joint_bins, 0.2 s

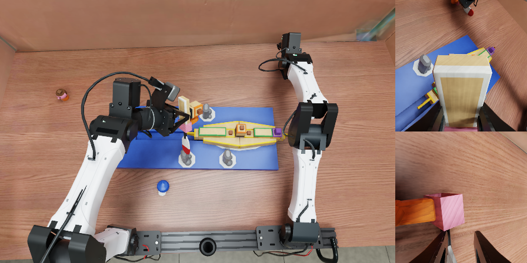R joints -5 155 134 -39 32 -25, 611 -387 47, 39 -57 -72, 5 -77 63, 27. L joints -10 83 68 -35 43 7, 335 65 248, 33 -75 -57, -65 -62 44, 31. Camera 32 32 909, 36 -1 -93, -4 -100 0

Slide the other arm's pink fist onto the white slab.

128 130 130 125 128 127 73 128 128 129 127 127 129 47
